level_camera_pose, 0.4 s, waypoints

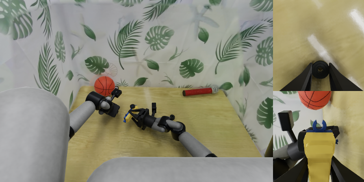R -22 586 408, -85 13 51, 11 99 -7, 31. L -118 641 463, 23 89 40, 87 0 -50, 26. Base. Camera 666, 1 72 70, 100 -1 0
R494646352415513551511599493031 L470660366523589540587500450026 B500500500

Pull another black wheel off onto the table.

R494646352415513551511599493009 L470663366522589541587501451010
